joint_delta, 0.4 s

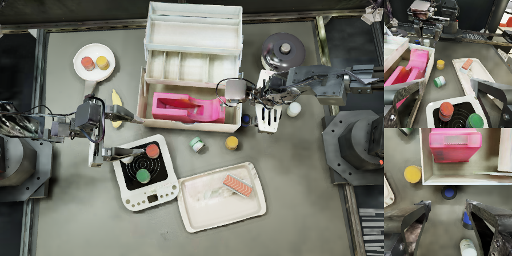R joints -19 -9 43 1 42 -11, 90 -173 89, 4 24 -97, 99 -13 1, 47. L joints 9 -23 68 28 -27 -25, 20 112 176, -5 -94 -32, -99 1 12, 65. Camera -185 -2 943, 27 -1 -96, -4 -100 0

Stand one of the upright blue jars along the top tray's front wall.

R489533508527454449499
